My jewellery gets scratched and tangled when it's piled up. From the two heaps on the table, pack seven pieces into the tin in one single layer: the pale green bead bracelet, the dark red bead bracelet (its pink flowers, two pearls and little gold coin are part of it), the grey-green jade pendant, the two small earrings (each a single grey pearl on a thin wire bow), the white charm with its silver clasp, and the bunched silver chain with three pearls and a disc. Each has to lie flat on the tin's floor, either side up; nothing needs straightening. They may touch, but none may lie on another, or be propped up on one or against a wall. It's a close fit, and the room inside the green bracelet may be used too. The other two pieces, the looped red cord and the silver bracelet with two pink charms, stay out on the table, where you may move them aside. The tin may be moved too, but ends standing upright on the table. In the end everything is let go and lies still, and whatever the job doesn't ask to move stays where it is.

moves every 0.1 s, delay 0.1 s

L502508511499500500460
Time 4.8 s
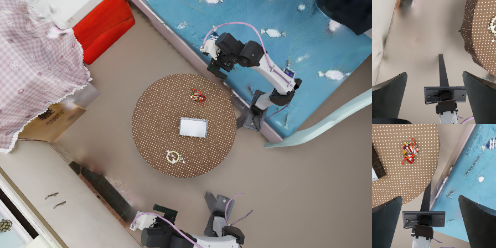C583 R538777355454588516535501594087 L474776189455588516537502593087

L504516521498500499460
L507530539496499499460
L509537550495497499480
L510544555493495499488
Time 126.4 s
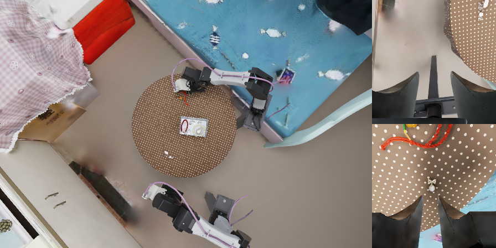C583 R515841346471596495482500598023 L481798210460589522548500588049

hold
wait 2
R500504500
R501509501
R502513501
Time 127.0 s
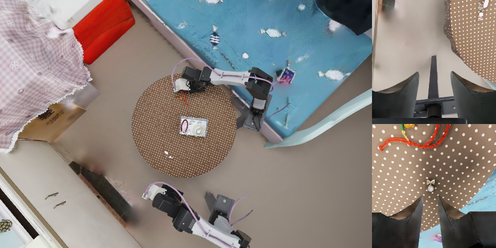C583 R515842346470595495483499598023 L481798210460589522548500588049

R503516500
R502514499
R501513499
R500510499
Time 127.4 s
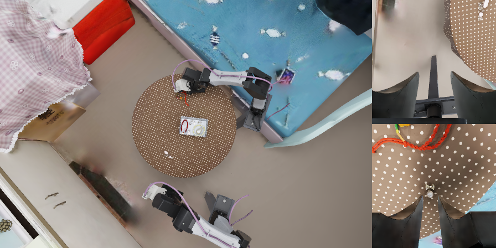C583 R515846346471596496483499599023 L481798210460589522548500588049

R500508499
R501506498
R501504498
R501503498
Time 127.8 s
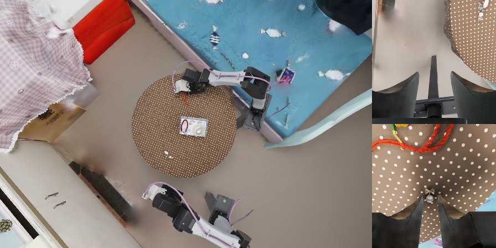C583 R515849346471596495483500599023 L481798210460589522548500588049

R500502499
hold
hold
hold
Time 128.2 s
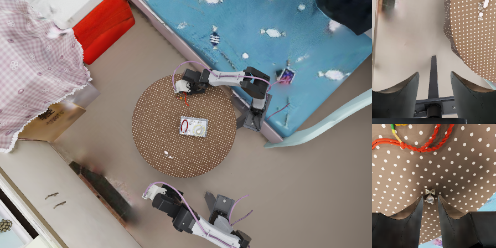C583 R515850346471596495483500599023 L481798210460589522548500588049

hold
R500500499500499500486
R500500499500499500485
R500500499500499500492
R500499500
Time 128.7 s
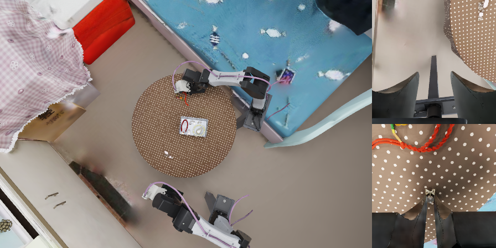C583 R515850346471596495483500599010 L481798210460589522548500588049

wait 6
R498493501501500502500
R496487502502501504500
R495481503502501506500
R493474503503501508500
R491464503504501511500
R490458503504501513500
R487445480502506510500
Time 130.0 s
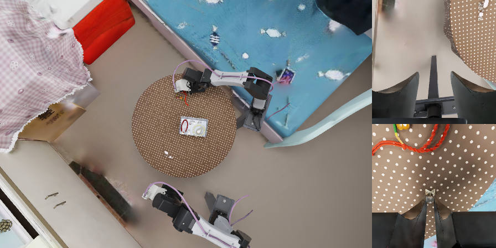C583 R514845347466594497483497598010 L481798210460589522548500588049

R485435456500511507500
R480432438499516505500
R477433433498520505500
R480453430497524504500
